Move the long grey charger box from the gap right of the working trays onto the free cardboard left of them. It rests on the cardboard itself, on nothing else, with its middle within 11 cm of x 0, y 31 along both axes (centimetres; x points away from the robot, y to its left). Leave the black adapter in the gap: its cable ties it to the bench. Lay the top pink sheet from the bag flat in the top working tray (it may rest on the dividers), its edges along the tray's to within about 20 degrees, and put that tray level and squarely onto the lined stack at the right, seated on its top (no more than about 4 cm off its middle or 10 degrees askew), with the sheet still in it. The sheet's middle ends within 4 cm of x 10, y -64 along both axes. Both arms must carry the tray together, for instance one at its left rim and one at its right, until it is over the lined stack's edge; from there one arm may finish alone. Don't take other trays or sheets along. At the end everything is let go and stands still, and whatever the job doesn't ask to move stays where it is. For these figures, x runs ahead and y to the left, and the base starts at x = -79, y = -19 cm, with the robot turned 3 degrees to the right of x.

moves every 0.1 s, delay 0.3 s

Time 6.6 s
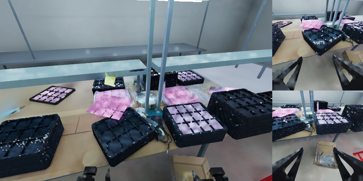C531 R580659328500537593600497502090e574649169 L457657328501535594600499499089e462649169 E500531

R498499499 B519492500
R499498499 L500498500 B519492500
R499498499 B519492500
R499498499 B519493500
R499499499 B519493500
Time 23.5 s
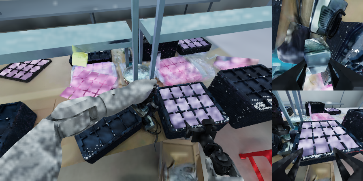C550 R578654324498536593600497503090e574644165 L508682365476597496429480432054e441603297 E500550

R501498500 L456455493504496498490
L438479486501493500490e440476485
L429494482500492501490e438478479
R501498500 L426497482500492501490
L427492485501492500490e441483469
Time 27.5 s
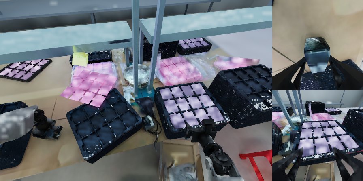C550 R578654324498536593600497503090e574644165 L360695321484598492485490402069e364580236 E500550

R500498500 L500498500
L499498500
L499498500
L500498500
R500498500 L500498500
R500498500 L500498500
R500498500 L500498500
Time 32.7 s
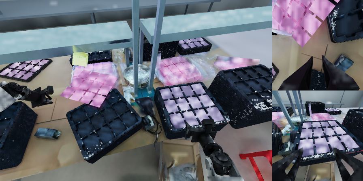C550 R578654324498536593600497503090e574644165 L368657360523589539544527414027e363577235 E500550

L509506534507487485500e520531515
R500498500 L506509529506486485500e521531513
L502512524505485485500e521530511
L500516519504485485500e521530508
R500498501 L497519514503485485500e521528507
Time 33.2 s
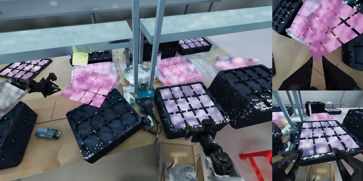C550 R578654324498536593600497503090e574644165 L372653382530574560568527432027e371591243 E500550

L495522509502486486500e520526505
L494523505501487487500e519524503
L493523502501488489500e517521502
L494522500500490490500e515518501
R500498500 L496520498499492491500e513514500
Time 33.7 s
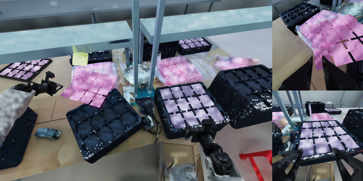C550 R578654324498536593600497503090e574644165 L368658391529561574588513455027e380604247 E500550

R500498500 L497515498500494493500e510510500
L499509499500496496500e506506499
R500498500 L501505499e503502499
R500498500 L502501500
R500498500 L502499500
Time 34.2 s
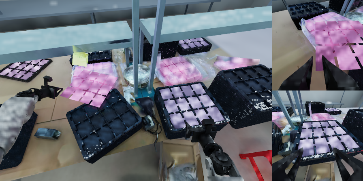C550 R578654324498536593600497503090e574644165 L365666390526556579595500469027e386611248 E500550

hold
hold
hold
R500498500 L501498501
R500498500 L501498501
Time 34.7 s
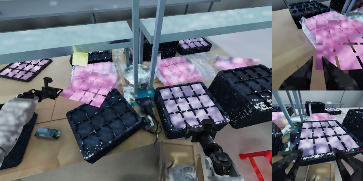C550 R578654324498536593600497503090e574644165 L364667390525556579595500470027e386612247 E500550

R500498500 L501498501
R500498500
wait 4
R499498500
R499498500 L501500501
L501502503
L504505507
L505507510
L506510509
R500498500 L506511507501501501500
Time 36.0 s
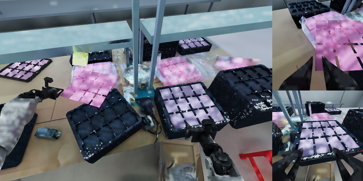C550 R578654324498536593600497503090e574644165 L365668391525556579596499471027e387612248 E500550

L503509503
L501507501
L499504500
L499503500
L501500501500501500472
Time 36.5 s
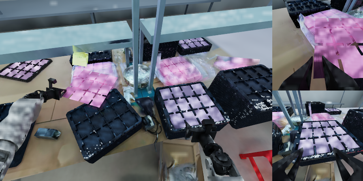C550 R578654324498536593600497503090e574644165 L367673394525556579596500471027e391614253 E500550

L502499500500501500472
L501498500500501500486
L500499500500501501491
R500498500 L500498500500501501491
L500498500500501501491
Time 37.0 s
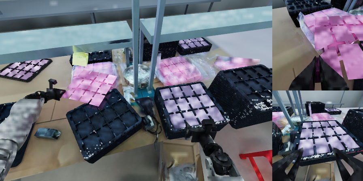C550 R578654324498536593600497503090e574644165 L366675394525556579596499471009e392614254 E500550

L500498500
L500498500
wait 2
L500498500
L500498500
L500498500
L500498500
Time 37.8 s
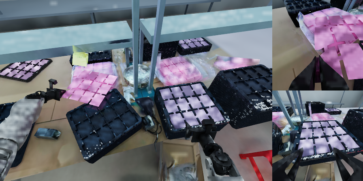C550 R578654324498536593600497503090e574644165 L366675394525556579595500470009e392614254 E500550

R500498500 L500498500
L500498500
L499498500
L500498500
L500498500
L500496499499499500491
L501494498
L502490496497500500491
L500489493495500501491
L500487488495499502491
R500498500 L504487484496499502491
L508494478497496501491
L507499478497494500491
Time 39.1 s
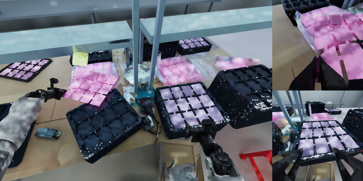C550 R578654324498536593600497503090e574644165 L369672393525560576595499469009e390613251 E500550

L510501474497493500491
R501498500 L509501478497494500491
L512500474498494500491
L509500477498494500491
L513500473498494500491
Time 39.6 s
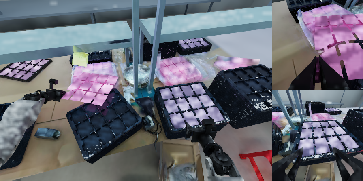C550 R578654324498536593600497503090e574644165 L372669385518563575597500477009e384614240 E500550

L511503476498495500491
L515503472498495499491
L511502477498495500491
L517501469497493500491
L523502460498489500491
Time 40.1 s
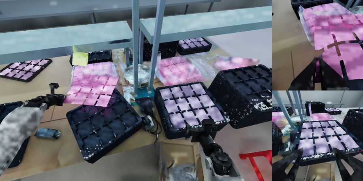C550 R578654324498536593600497503090e574644165 L378668374510564576599500488009e382616226 E500550

L530502451499487499491
L537508445498486498491e519520448
L542510440498486498491e524523445
L543508439498485498491e529524445
L542506440499484498491e533524447
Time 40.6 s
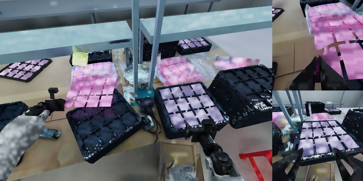C550 R578654324498536593600497503090e574644165 L383666362496565576600502503009e384620212 E500550

L542505445499486498491e536522452
L540507451499488497491
L535505457500488498491
L531503461500488498491
L532501463501488498491
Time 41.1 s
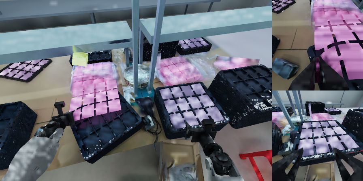C550 R578654324498536593600497503090e574644165 L400668338479565573596502526009e397630192 E500550

L532502463501488499491
L532504463500489499491
L530505465500489499491e565516469
L523503471501492499491e564513471
R499498500 L521504472501493500491e563509471
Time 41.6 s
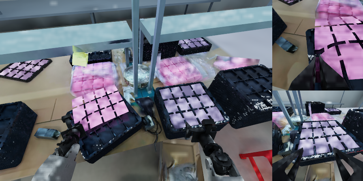C550 R578654324498536593600497503090e574644165 L415670321465565567589501546009e416638178 E500550

L523505471501494499491e558503470
L522508470500495499491e551498470
L519507474500496499491
L516505479501496499491
L510502484501497500491e537495483
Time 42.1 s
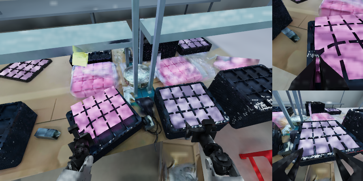C550 R578654324498536593600497503090e574644165 L425672309457563565583501555009e438643167 E500550

L507503485e544496485
L508503488500497499491e544497489
L507503489499497499491
L503501494
L500500497e508497498
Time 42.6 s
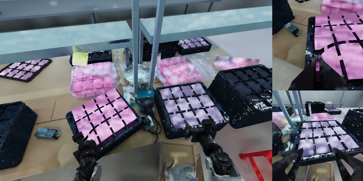C550 R578654324498536593600497503090e574644165 L431674302454561564581500559009e454641159 E500550

L500500497e507497498
L501500497
L500500498
L500500498
L499499498
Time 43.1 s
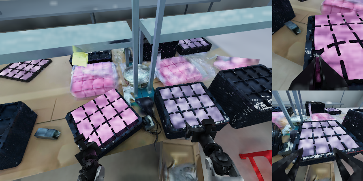C550 R578654324498536593600497503090e574644165 L433674300453561564580500560009e462641157 E500550

L499499498
L500499498
L499499498
L499500498
L500500497
L499499498
L500500497
L501500495
L502501493e517495495
L503502491499498500491e522494494
L505503489499497499491
L505502489499497499491
L503502490
L501501493
L501501495499499499514e509496498
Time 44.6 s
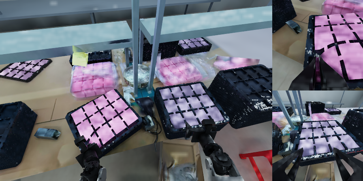C550 R578654324498536593600497503090e574644165 L434675298452561563579499561009e467640156 E500550

L501500496499499499511e508497499
L501501496499499499510
L499500497
L499499498
L499499498
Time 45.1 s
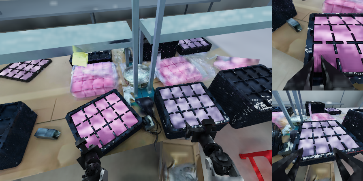C550 R578654324498536593600497503090e574644165 L436675297452561562578499562019e470639155 E500550

L499499498
L498499498
L498499498
R500498500 L499499498
L499499498
L499499498
L499499498
L499499499
L499498499
L499498500
L499498500
hold
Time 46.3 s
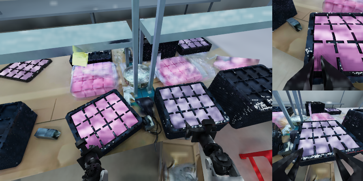C550 R578654324498536593600497503090e574645166 L436676296451562562578499562019e470639154 E500550

L500498500
R496498503 L499497500
R492498506499499500500 L499495500
R482498513498497500500 L500492500
R477496519497495499500 L500489500
R467496526497494498500 L500486501
R463495530497493498500 L500484501
R456495536495492498500 L496482505
R453494540495492498500 L492480509
R450492543495491498500 L487482517500500499500
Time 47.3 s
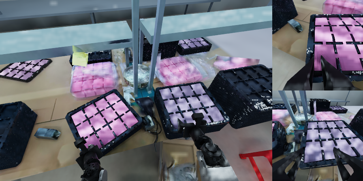C550 R566654331492541591599497510090e574648175 L435672296451562561578500562019e470639155 E500550

R448492543495491498500 L484484524499500498500e500514529
R447494543495491498500 L481486527e498515533
R445495543494490498500e491502564 L481486528500500498500
R445497541494491498500e490499561 L483491526
R447498539495491498500e488496559 L482491526499500499500
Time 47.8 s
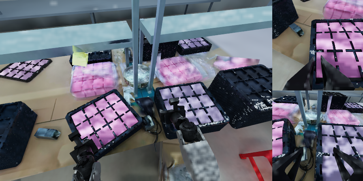C550 R542654348481551584597495525090e572654199 L429666301452564560578501562019e469643162 E500550

R451500534495492498492 L482493526499500499500
R456500529496493499492 L480493527500501498500
R461501525496494499489 L481496523500501499505e482506526
R462506522496494499494 L483497519499500499505
R460507521496494499490 L484499517499500499508
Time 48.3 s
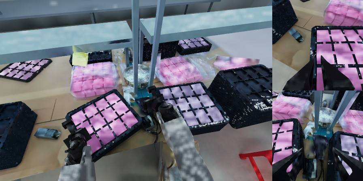C550 R517656364471559575592495539083e566653224 L420663313453566558578500563019e467649177 E500550

R460507520496494499494 L484500517500500499505
R459505521496494499490e491486537 L485503516499501499507
R460504521496494499494e492485539 L485504515499501499505e481501515
R461505522496493499490 L483503515500500499508e481500515
R464506524496494498494 L483504515500500500506
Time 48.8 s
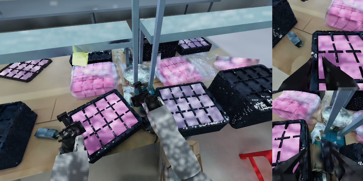C550 R498661373465566567587496549066e559650240 L411664320454568557578500563028e461652187 E500550

R464504521497495499491 L484503514500500500507
R463501517497495499495 L487502514
R469500514497495500494e492482528 L489501512500500499505
R475501512498496500500e497483526 L491501510
R487499511499498499500 L495500508e488498506
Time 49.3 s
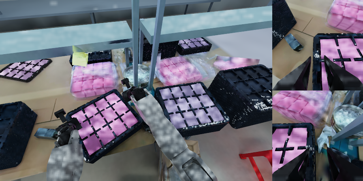C550 R480667382461571558582498558050e553643256 L404668326455570556578501562039e454653193 E500550

R497500511 L496499506e487497503
R497499505 L496497503
R497499501e503496504 L499498502
R498497500e504497503 L501498501
R499498499 L502498501
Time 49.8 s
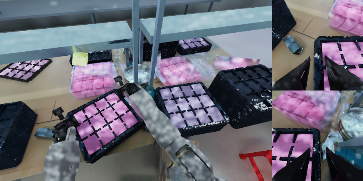C550 R470668386458573554579499562046e550637265 L399669329455570556578500562042e449653196 E500550

R504498502 L502498501
R504498503 L502498502
R503498503 L502498502
R503497502 L501498501
R502498502 L501498501
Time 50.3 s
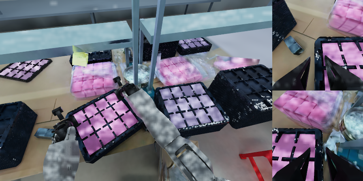C550 R468668385458574553578500562046e550637266 L399669329455570556578501562042e449653196 E500550

R502498502 L501498501
R503498502 L501498501
R502498502 L501498501
R502498502
R502498502 L500498500
R502498502
R502498502
R501499503501499500500 L498500502
R499500505 L496502503
R496504510501500501500 L493505508
R491506512 L489506512500501499500
R487509512501500501500e498487515 L487509514
R483507513502499502500e498486517 L486510514e479495510
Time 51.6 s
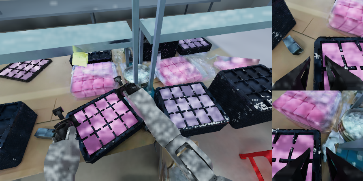C550 R469669388457573554578500562046e550636267 L399670330455570556578500563042e448653197 E500550

R490507511 L489511510e480495505
R500510508 L492511505
R499511503 L495510502
R497511500e504495505 L499510502
R497507499e506495506 L501507501
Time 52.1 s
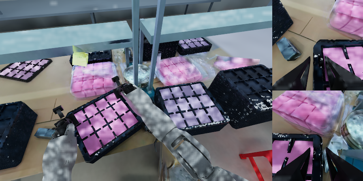C550 R464674393456570555578500563046e549632273 L394676336456570556578499562042e442652200 E500550

R499507497 L499503501
R503505499500500500460 L500500500500500501460e493497499
R502503499500500500460 L500499500499500501460e493497499
R502501500500501499470 L498498499499500501471
R503501500500501499475 L498498499500500500473
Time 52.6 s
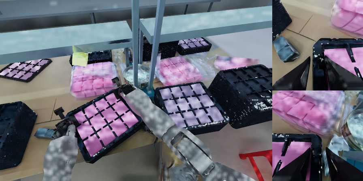C550 R463677394455570556578499563039e549630275 L393680336457570556578499562035e440652200 E500550

R503501500500501499475 L498499499500500500473
R503501500500501499475 L498498499500500500473
R502501500 L498498499
R502501500 L498498499
R502501500 L498498499
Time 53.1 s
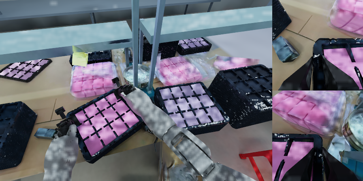C550 R463677394454570555578501563026e549630275 L394680337456570556578499562027e439652200 E500550

R503501500 L498498499
R502501500 L498498499
R503501500 L498498499
R502501500 L498498499
R503501500 L499498500
R503501500
R503501500
R503501500
R503501500
R503501500
R502497501 L500497500
R501494501 L500495500
R501490501 L500491500
R501486501e509495506 L500488500
R501481502e512495508 L500482500
R505477505 L502479500
R510477504502502499490 L504480508501503501490e488496504
R516482501501505500490 L503483514501506501490e478493506
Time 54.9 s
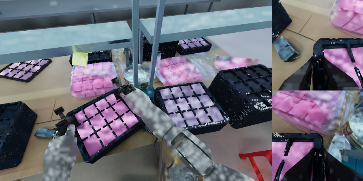C550 R463676392456571555578501562026e550631274 L393679336457571555579500562027e438651200 E500550

R520486498501508500490 L501486517500509501490
R520490495500508500490 L502489517499509501490
R520491495500508500490e514507492 L504490517500509500490
R520491495501508500490e516506493 L505490517500509501490e467487507
R523488497502508500490 L505489518500509501490e462484508
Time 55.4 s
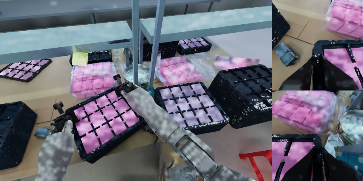C550 R468669392460571559583500556026e554633273 L394672341461570559583499556027e431650202 E500550

R521487496502508500490 L504486519501509501490
R518489493501508501490 L503487517500509501490
R518490492500508500490e509505491 L506489516500509501490e466481511
R518490492500508500490e511504493 L506490517500509501490e461477512
R520488494501508500490 L504487518500509501490e460475513
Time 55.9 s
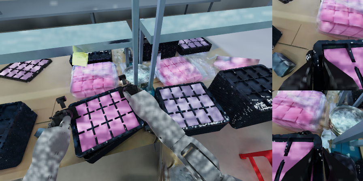C550 R477665389469570564590500544026e557638267 L397669348470570565590499543027e418645206 E500550

R518486494502508501490 L505485519501509501490
R516488492501508501490 L505486518500509501490
R514491491500507500490e509502494 L506490515500508501490e473478514
R512491492500507500490e512501497 L505491514500507501490e470475514
R512489497502505500490 L502488513501505501490
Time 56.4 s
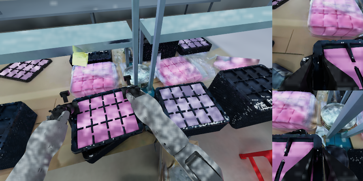C550 R486662384479570568595500530026e559641261 L401666356480570568596498529027e404637211 E500550

R509488498502504501490 L502487512501505501490
R508492498501503500490 L502490508501503501490e483483509
R505495498 L503494505500503501490e481481507
R502495500e507497503 L498495503
R500493501e506496505 L498493503
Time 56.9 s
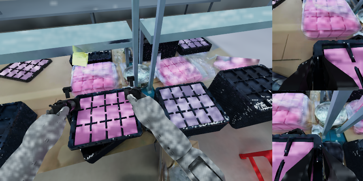C550 R491660381486570570598500520026e561643257 L404663361487571570598499520027e395630216 E500550

R502494503 L500495502
R501494503 L500496502
R501495502 L500496502
R501495502 L500496502
R501495502 L501496502
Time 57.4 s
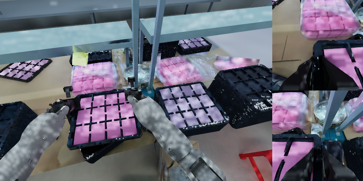C550 R491661380487571569598500519026e562644257 L404663362488571569598499518027e391626217 E500550

R501495502 L501496502
R501495502 L500496501
R501496502 L500497501
R501496501 L500497501
R501497501 L500497501
R501498500 L500497501
R501498500 L500497501
R501498501 L500497500
R500498500 L499497500
R500497500 L499497500
R500497501 L499497500
R500498501 L499497500
R500497500 L499498500
R500497500 L499498500 B500495500
R500497500 L499498500 B499490500
R500498500 L499498500 B498486500
R500498500 L499498500 B497483500
R500498500 L500498500 B496482500
